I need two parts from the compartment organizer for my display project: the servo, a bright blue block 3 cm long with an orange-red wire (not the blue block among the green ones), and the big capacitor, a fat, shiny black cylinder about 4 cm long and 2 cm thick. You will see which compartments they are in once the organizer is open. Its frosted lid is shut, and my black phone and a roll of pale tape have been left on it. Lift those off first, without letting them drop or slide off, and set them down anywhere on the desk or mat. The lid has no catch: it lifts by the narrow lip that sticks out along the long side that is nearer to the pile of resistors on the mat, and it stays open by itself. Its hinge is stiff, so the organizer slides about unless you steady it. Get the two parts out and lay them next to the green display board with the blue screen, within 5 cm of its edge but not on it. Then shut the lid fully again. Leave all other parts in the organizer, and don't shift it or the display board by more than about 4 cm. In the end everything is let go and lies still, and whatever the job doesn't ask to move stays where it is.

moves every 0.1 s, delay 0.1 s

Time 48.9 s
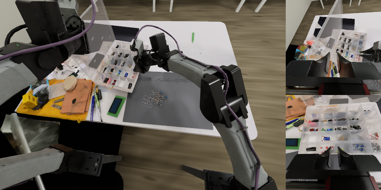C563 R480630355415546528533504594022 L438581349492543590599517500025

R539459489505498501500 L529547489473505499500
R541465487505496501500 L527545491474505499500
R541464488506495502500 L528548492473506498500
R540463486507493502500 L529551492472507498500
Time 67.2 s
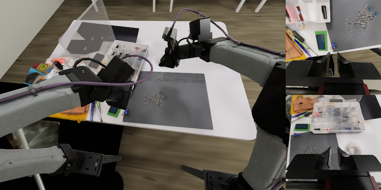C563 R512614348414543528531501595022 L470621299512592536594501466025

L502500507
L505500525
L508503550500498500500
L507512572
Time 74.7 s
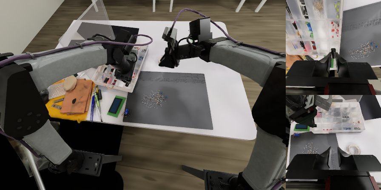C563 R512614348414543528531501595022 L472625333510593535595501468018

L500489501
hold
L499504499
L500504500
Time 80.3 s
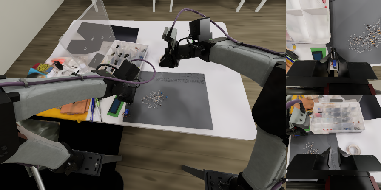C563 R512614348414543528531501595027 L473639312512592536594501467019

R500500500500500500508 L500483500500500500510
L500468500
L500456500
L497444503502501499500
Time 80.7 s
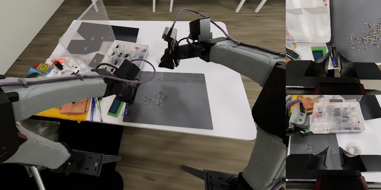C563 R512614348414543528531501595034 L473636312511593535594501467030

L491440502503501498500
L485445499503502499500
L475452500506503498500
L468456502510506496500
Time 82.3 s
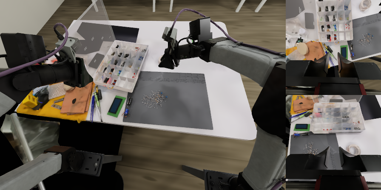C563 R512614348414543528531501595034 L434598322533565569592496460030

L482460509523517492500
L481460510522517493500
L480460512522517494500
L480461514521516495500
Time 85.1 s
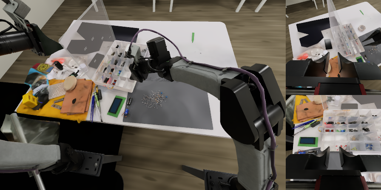C563 R475623337415545526530502595034 L408581352551539576583499445030

R494516509502504501500
R495518507501503500500
R496517505501503500500
R496517503
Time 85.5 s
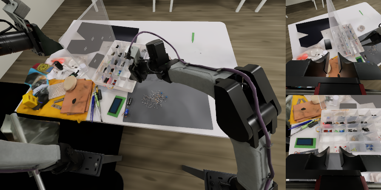C563 R474626339415544528531500595034 L408581352552539576583498444030

R496518502
R497520501
R498523500
R499522499498502499500
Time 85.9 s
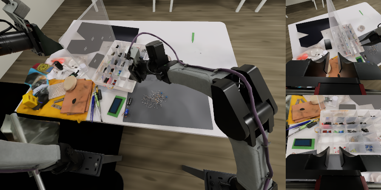C563 R474627340414542529532499595034 L408581352552539576583498444030

R499520498498502498500
R499518498498502498500
R500517498498502498500
R500517498498502498500
R500517498498502498500
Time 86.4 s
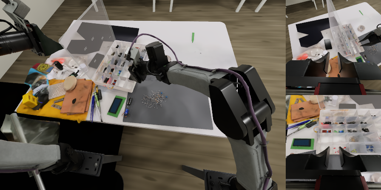C563 R473628340414542529532499595034 L408581352552539576583498444030

R500516497498502498500
R500511498
R500504500
hold
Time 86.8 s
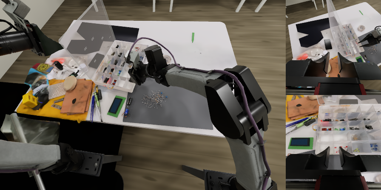C563 R473632340415544530533500594034 L408581352552539576583499444030

hold
hold
hold
R501501500500500500466 L501501499500500500470
R501501500500500500466 L501501499500500500470
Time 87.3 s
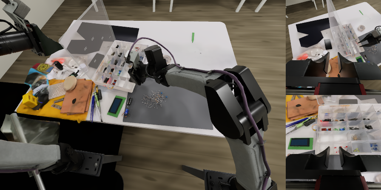C563 R473632340415544530533500594018 L408581352552539576583499444015

R501501500500500500483 L501501499500500500485
hold
hold
hold
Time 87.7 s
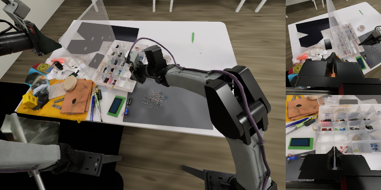C563 R473632339415544530533500594003 L408581351552539576583498444000

L504499501
L508498502
L517497504
L523495506
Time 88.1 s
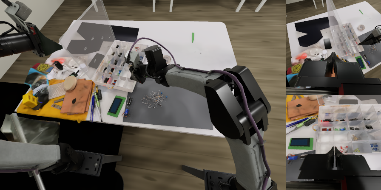C563 R473632339415544530533500594003 L409583351552540575583497444000

L532492503501498502500
L535488499502497502500
L537484494502496503500
L538483492501496504500
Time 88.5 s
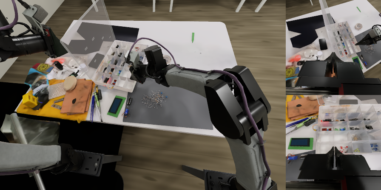C563 R473632339415544530533500594003 L421585350553544572582496443000

L538487492500496504500
L534490492500497503500
L528494492499496501500
L517492495500496500500
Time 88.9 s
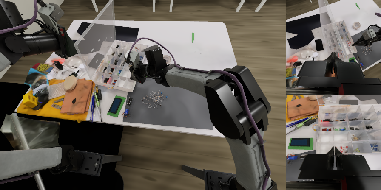C563 R473632339415544530533500594003 L432585348551548571582499442000

L514492495500496500500
L512492496501497500500
L514493495501497500500
L514493495
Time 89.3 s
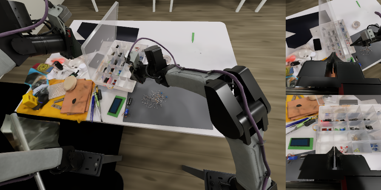C563 R473632339415544530533500594003 L436587347549551571582499443000

L513492495501498500500
L511491496
L511491497
L511491496501497499500
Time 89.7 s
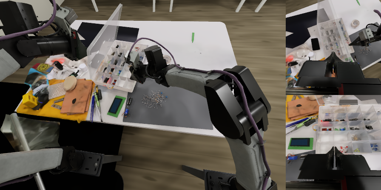C563 R473632339415544530533500594003 L439588346549552570582499443000

L508490497502497499500
L505488498502497499500
L503488498503498499500
L503488498503498499500
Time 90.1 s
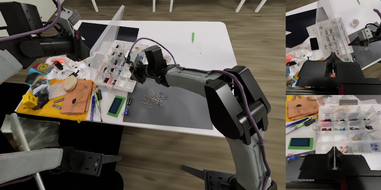C563 R473632339415544530533500594003 L440588345548553569583499444000

L503488498503498499500
L503488498503498499500
L503489499503498499500
L501492500
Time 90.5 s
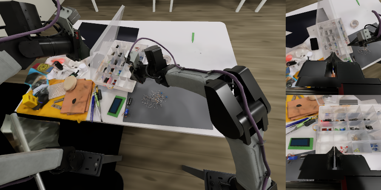C563 R473632339415544530533500594003 L441586344548552571583499444000

L499496502
L498499503
L498499503
L499499503
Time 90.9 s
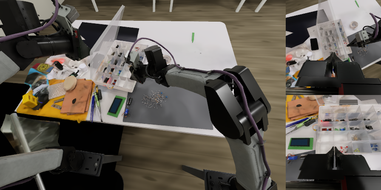C563 R473632339415544530533500594003 L441586344548552571584499445000

L499499503
L499499502
hold
hold
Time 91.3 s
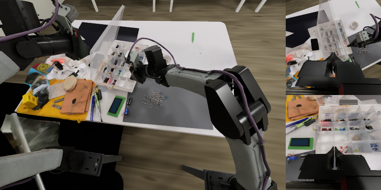C563 R473632339415544530533500594003 L441585345547551572584499445000

hold
R508487498499500500539 L503502500
R515474496499500500539 L505504499499501501500
R518467494499500500528 L506505498
R531463495 L508505498
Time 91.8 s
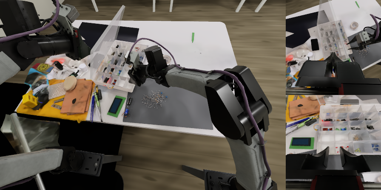C563 R474631338415545528532501595040 L442585345547551572584500445000

R542462499 L508506497498500501500
R543463501 L509506496
R542462502503498502500 L511508495497500500500
R537456501505495504500 L514510494496500500500
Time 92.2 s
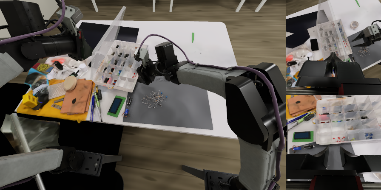C563 R488629338419549531538504592040 L444587344547552572584501445000

R531451499506494505500 L515511494496500500500
R532446500507493505500 L519516492495500501500
R533445500507493505500 L523520491495500502500
R532447499507493504500 L525523491494499502500
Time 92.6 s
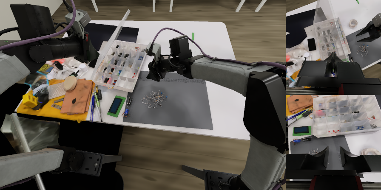C563 R500623340418549531538505592040 L450590342546555570583501444000

R519453497507494505500 L526528491494499502500
R506458496507493505500 L525532493493498503500
R496462495507493505500 L518529496494497502500
R495464495507494505500 L517534497493497503500
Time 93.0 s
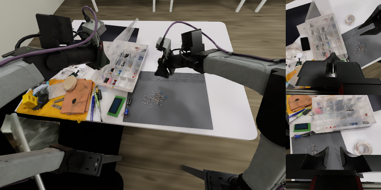C563 R507621340418549531538505592040 L459597338546559566582500442000

R494463497507494505500 L517539498493497503500
R494463497507494505500 L514535499494497503500
R494466498507495504500 L514540498493498504500
R495472501506497503500 L513541499494497504500
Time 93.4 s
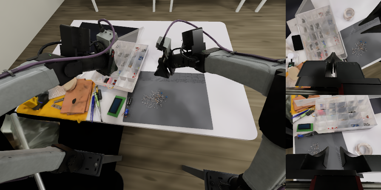C563 R506616339416546529534504594040 L464607337544564563582500443000

R497483503504499502500 L510535500495498503500
R499494502 L508537500495498503500
R500503501 L506533501496498503500
R500504501 L506532502496498503500
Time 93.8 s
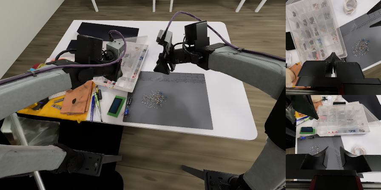C563 R506611339415543529533501594040 L467616336542568561583500444000

R500504501 L505527501496499502500
R501503501 L503524501496498502500
R501503501 L501522501497498502500
R501504501 L501522500497499502500
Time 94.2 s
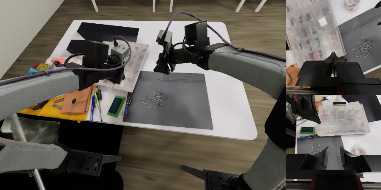C563 R506611339415543529533501594040 L468621336540569560583500444000

R500503501 L500520499497499502500
R500503501 L500518499497499502500
R500503501 L501517499497499502500
R501503501 L501519499496499502500
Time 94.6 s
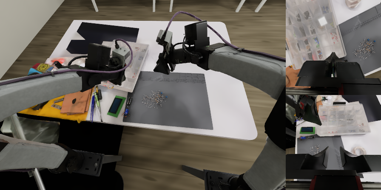C563 R506611339415543529533501594040 L468624336540570560583500444000

R501503501 L501522498496499502500
R501503501 L500521498496499502500
R501503501 L500517498496500502500
R500503501 L500513498497500502500
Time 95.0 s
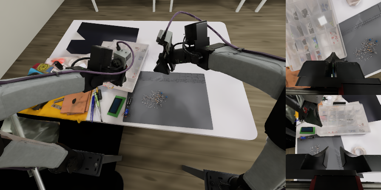C563 R506611339415543529533501594040 L469627336539571559583500444000

R500503501 L500511498497500502500
R500503501 L500511498497500502500
R501503501 L500511498497500502500
R501503501 L499510499
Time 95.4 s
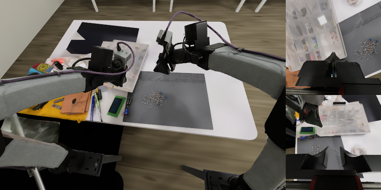C563 R506611339415543530533501594040 L469628336539572558583500444000

R501503501 L499506499
R500502501 L499505499
R500502500 L499505498
R500502500 L499505498
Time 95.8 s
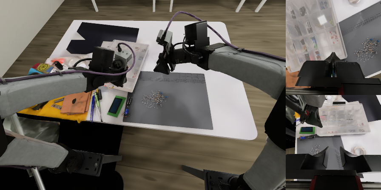C563 R506611340415544530534501594040 L469628336539571558583500444000

R500502500 L498505498
R500502500 L498505498
R500502500 L498505498
R500502500 L498504498
R500502500 L498504497
R500502500 L498505497
L498505497
L498504497
R500502500 L498504497
L498504497
R500502500 L498505497
L498504497
L498504497
L498505497
L498504497
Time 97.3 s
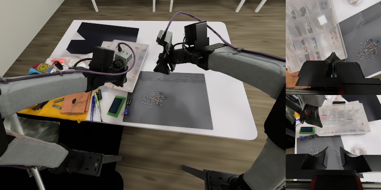C563 R506611340415544530534501594040 L469629336539571558583500444000

L498504497
L496487489498500501540
L493469480498500501540
L491453471498500500529
L492437468
L496443479502500497500
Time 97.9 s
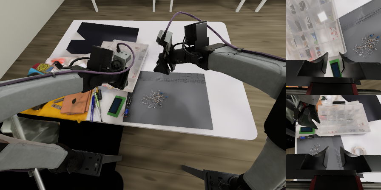C563 R506611340415544530534501594040 L466623330536575556583501444039

L498459489502500498500
L498480492
L498488494
L499485497
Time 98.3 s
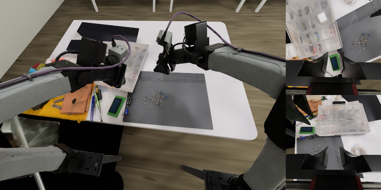C563 R506611340415544530534501594040 L466616328537575555583500444039

L501483499503500497500
L501483501504500497500
L502483502504500497500
L502487502503500498500
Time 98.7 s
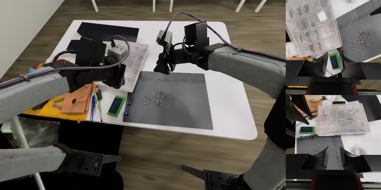C563 R506611340415544530534501594040 L466614327537574556583500445039

L501494501
hold
L500502499
L500502499
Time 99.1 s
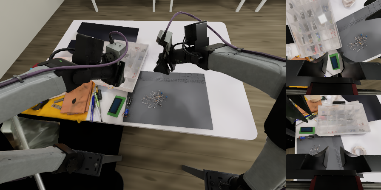C563 R506611340415544530534501594040 L466612328538573557583500445039

L500502499
L500502499
L500502500
L500502500
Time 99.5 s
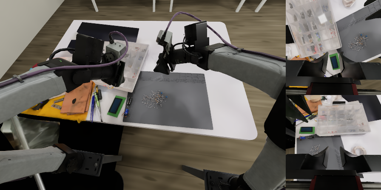C563 R506611340415544530534501594040 L466612328538573557583500445039

hold
L500502500
L500502500
hold
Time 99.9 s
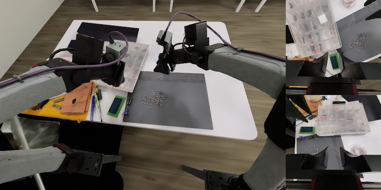C563 R506611340415544530534501594040 L466612328538573557583500445039

hold
hold
hold
L500502500
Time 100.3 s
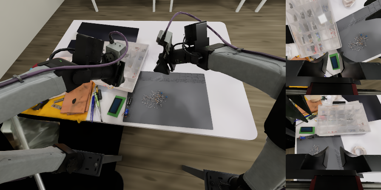C563 R506611340415544530534501594040 L466612328538573557583500445039

done
